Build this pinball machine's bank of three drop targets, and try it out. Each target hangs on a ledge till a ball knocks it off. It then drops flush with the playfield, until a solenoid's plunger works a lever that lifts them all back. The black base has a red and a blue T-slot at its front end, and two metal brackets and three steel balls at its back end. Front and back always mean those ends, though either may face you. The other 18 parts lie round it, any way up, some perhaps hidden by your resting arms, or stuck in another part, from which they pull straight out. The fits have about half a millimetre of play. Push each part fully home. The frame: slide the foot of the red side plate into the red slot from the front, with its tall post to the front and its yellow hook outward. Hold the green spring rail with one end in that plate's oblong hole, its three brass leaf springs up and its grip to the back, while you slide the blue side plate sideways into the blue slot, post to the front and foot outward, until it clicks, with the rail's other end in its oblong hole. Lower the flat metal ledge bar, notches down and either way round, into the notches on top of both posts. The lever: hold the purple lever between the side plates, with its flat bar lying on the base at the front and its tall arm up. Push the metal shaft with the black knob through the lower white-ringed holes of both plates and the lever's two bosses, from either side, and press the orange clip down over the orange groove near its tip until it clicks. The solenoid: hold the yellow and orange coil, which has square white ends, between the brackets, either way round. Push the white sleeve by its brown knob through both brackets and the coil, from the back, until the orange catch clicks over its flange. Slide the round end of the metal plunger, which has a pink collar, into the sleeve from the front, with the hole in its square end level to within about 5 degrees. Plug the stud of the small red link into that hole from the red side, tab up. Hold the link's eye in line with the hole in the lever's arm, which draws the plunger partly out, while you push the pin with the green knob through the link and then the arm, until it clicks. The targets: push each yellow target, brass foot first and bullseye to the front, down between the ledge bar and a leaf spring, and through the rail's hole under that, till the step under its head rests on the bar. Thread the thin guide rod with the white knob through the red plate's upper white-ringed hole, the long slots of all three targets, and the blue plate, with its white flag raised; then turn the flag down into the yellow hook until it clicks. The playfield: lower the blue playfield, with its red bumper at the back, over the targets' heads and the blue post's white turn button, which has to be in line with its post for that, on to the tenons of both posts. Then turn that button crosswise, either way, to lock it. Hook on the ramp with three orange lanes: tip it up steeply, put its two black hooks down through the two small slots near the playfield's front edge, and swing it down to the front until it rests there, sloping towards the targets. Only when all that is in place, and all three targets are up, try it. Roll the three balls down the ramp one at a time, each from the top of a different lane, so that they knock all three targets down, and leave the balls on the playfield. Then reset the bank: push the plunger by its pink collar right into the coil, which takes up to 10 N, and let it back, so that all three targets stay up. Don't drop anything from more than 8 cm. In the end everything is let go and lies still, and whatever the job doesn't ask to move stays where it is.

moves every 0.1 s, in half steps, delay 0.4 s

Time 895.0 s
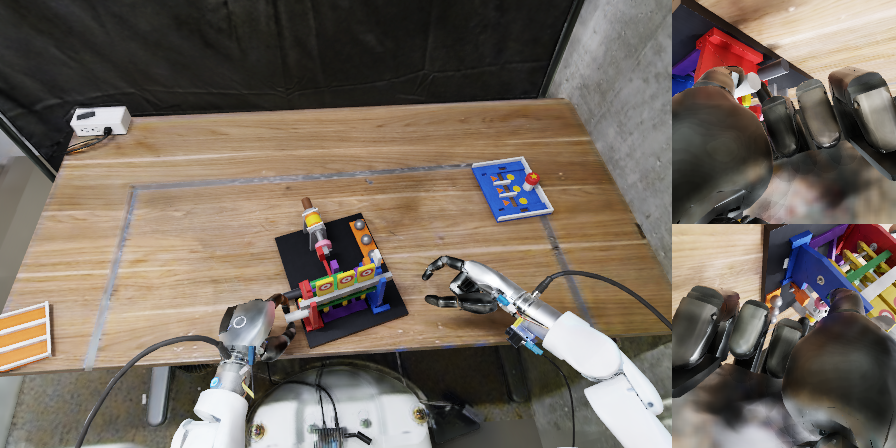C557 R545689339409542498495484401036e611648218 L477701329537585537460479589014e446650186

L506500501
L500500500
hold
hold
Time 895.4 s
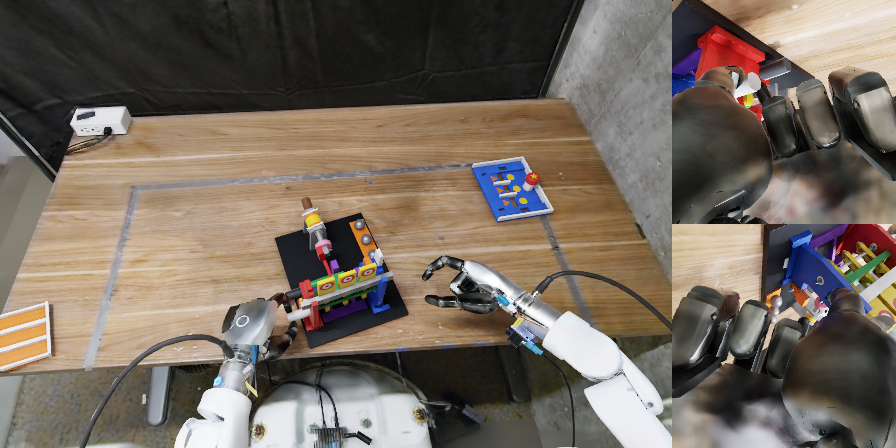C557 R545689339409542498495484401036e611648218 L478701329537585537460479589014e447650187

hold
hold
L502500500486500497490
L502500500475500492490
L504500502469500489490
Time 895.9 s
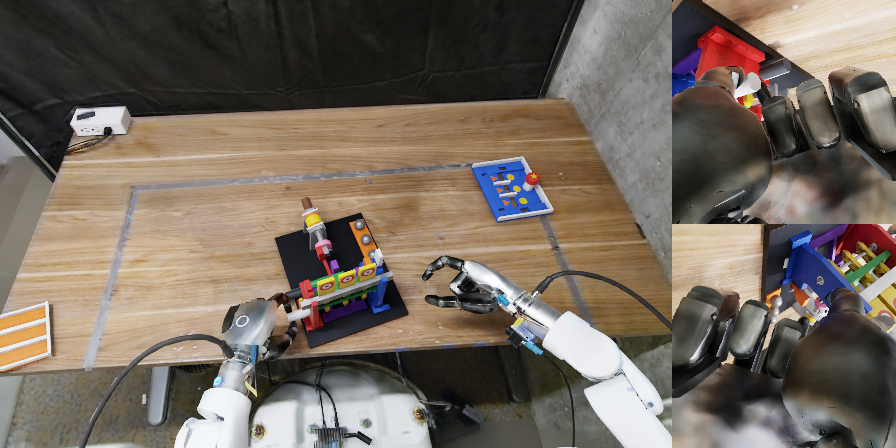C557 R545689339409542498495484401036e611648218 L478701329537585537460479589014e447651188

L504500502469500487490
L504500502469500487490
L502500502469500487490
L504500502469500487490
L504500502469500487490
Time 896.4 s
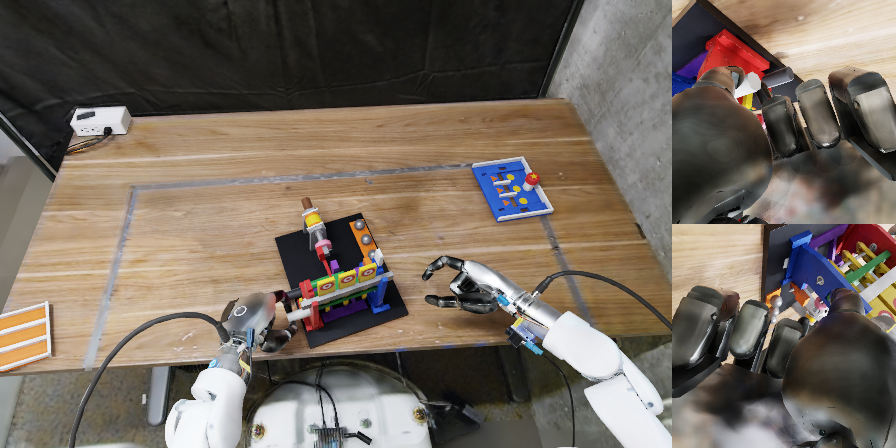C557 R545689339409542498495484401036e611648218 L478701329543588519460501591014e447654193

L504500502469500487490
L504500502469500487490
L504502502467500487490
L504502502467500487490
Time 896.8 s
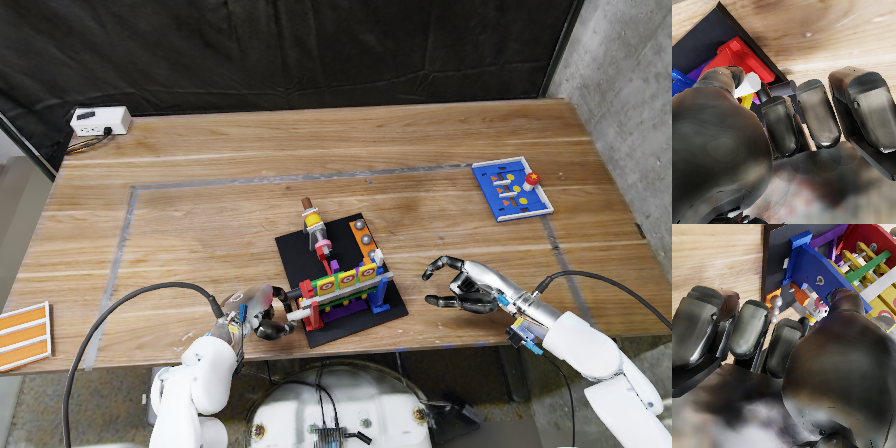C557 R545689339409542498495484401036e611648218 L478701329551586499461524589014e448660203

L504502502467500487490e467516579
L504502502469500487490e453510578
L504502502469500489490
L504502502467500489490
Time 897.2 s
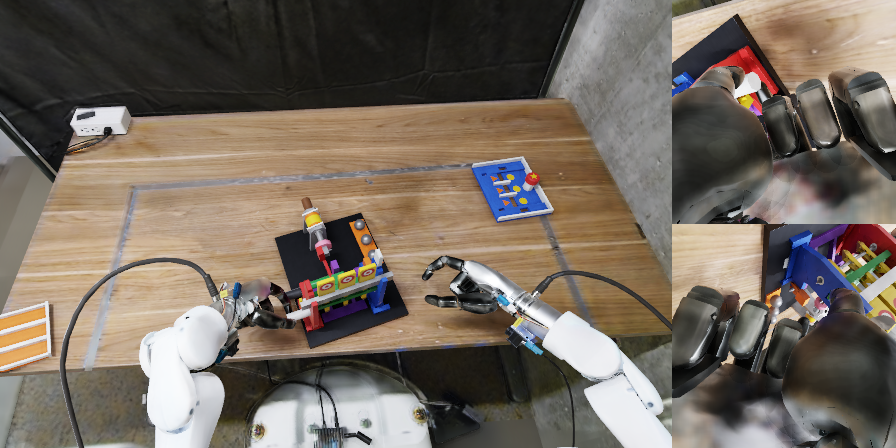C557 R545689339409542498495484401036e611648218 L478701329558579480464547580014e446665218

L501502506486502497490e401478547
L499504510507504507490
L499504506508500505490
L501504506e490496497
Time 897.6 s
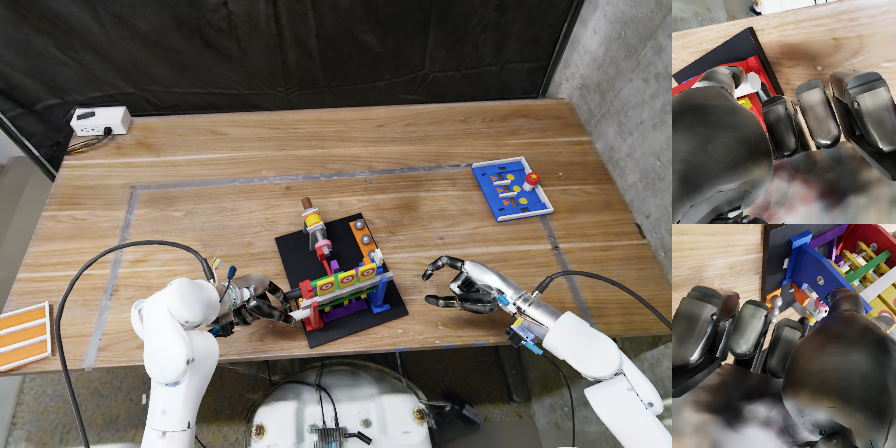C557 R545689339409542498495484401036e611648218 L478700329566566464468568566014e437666231

L501502506e490496499
L499502506
L501502506
L501504506
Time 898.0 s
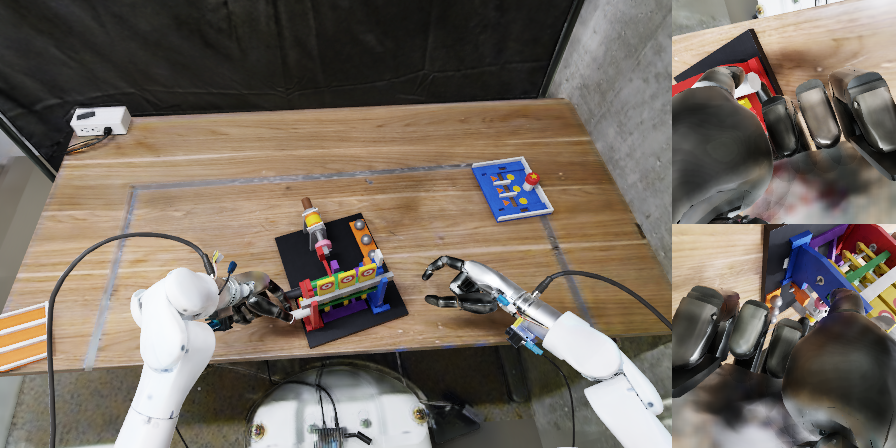C557 R545689339409542498495484401036e611648218 L478700329564568464468566568014e428664235

L501504506
L501502506
L502502502502500500514
L502502498500500500509
L502502500500500500516e480492504
L502502498500500500511e480492504
L498502500500500502506
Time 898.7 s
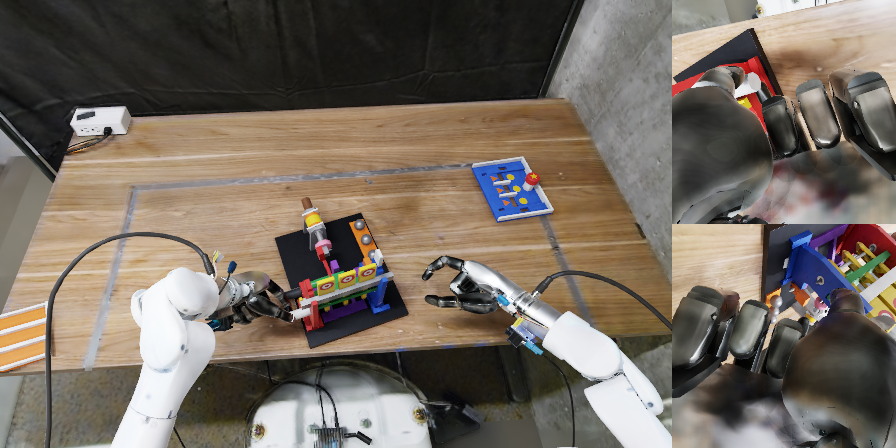C557 R545689339409542498495484401036e611648218 L478700329564568464468566568014e426663235

L500500498
hold
hold
L494498499500500500511
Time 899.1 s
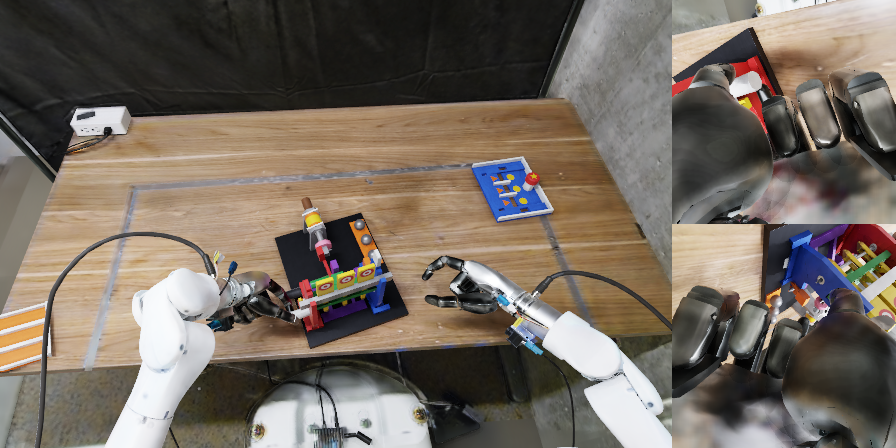C557 R545689339409542498495484401036e611648218 L478701329563568464468566568029e424662235

L490494499500500500511
L486494497500500502505
L492496497e466484501
L496500498e470486501
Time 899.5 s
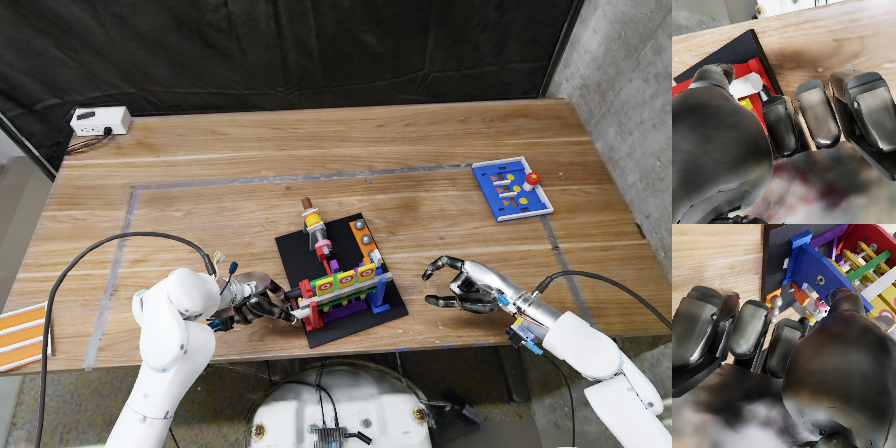C557 R545689339409542498495484401036e611648218 L478701329564568463469566568035e423662235

L494502499
hold
hold
R520502518498506496514 L504502500500500500484
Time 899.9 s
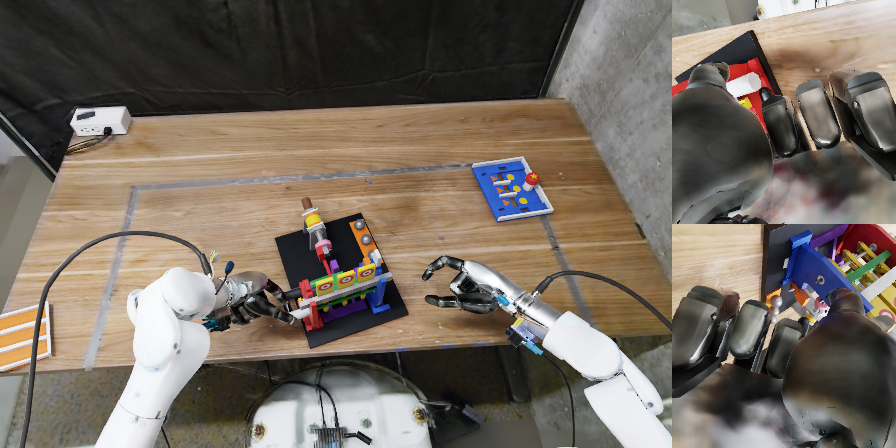C557 R545689339409542498495484401036e611648218 L477700329563568463468566568039e421661236

R541504536499512494514 L508504501500500500484
R554502547501516492506 L506502501500500500495e475486510
R556504549501516492500 Le467482511
R556506547501516494500 L494502501
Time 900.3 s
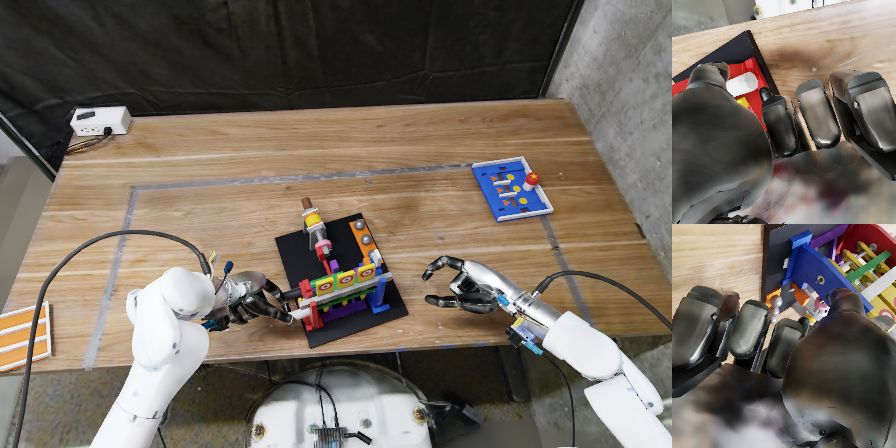C557 R546689340410543499494483402043e611648218 L477700329563568463468566568031e419660236

R558506550501516492500 L500500502500500502490
R558506550499518492500 L502500502500500500490
R558502552501518492500 L502500502e475484510
R537500534501510494500 Le471482511
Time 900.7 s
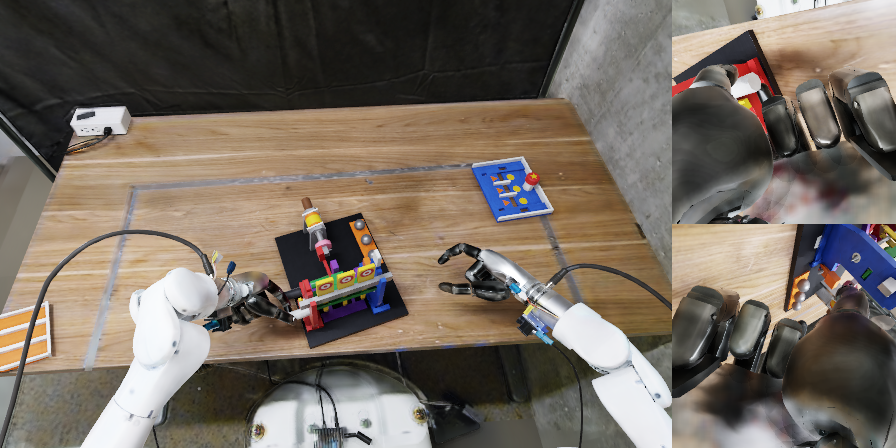C557 R556690349412547508482484403048e611649220 L478700329563568463468566568024e415658237

R539502534500510496500
R548504541501514494500
R560506550501518492500
R539500534501510494500 Le483488506
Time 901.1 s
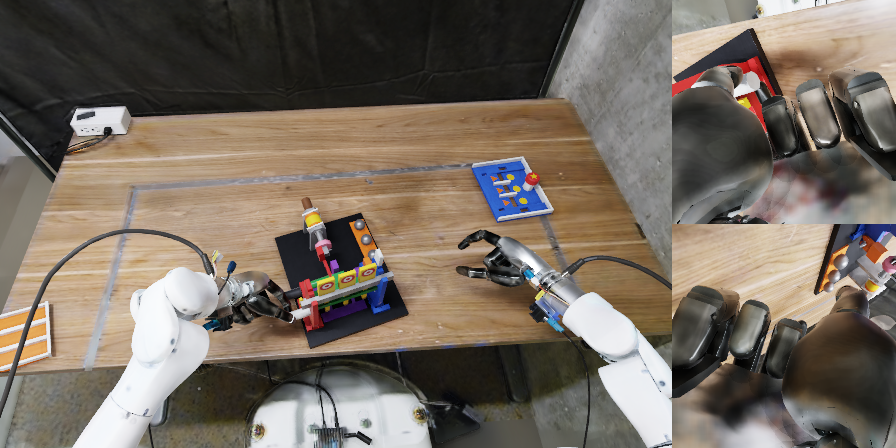C557 R566691358416551518471485406048e611650223 L478700329563568463468566568016e413657238

R539500534501510494500 L502500500500500500486e481486508
R548504543499514492500 L500500500500500502486
R558504552499518492500 L502500498500500500487
R537498536500510496500 L500500498500500500487
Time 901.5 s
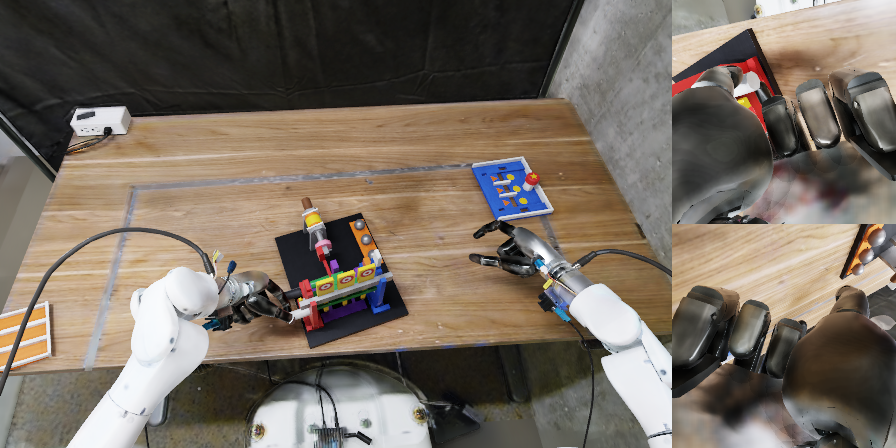C557 R575693365420554525462486409048e612651227 L478700329564568463468566568016e412656239

R535500533500510496500 L500500498500500500487
R546504540501514494500
R554504549501516492500 Le487490505
R533502533501510494500e510498525 Le487490505
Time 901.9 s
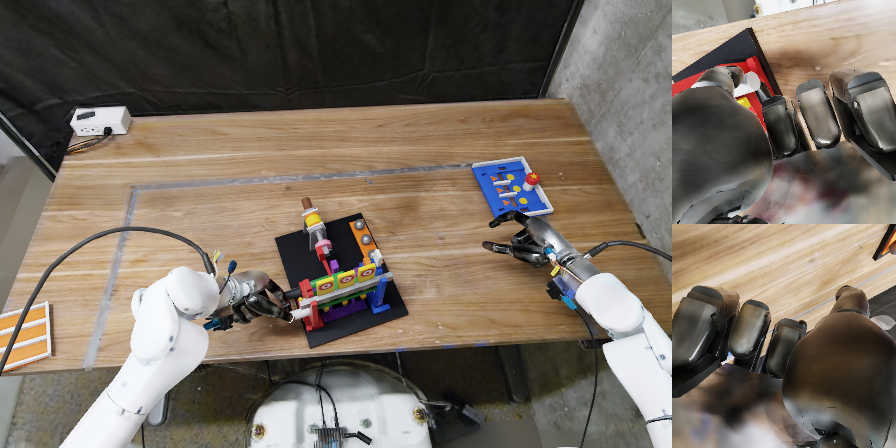C557 R584693373425557532453487413048e612652231 L478700329563569464468566568015e410654240

R535502533501510494500e510496527
R544506540499512494500
R556506549499516492500
R535500535501510494500
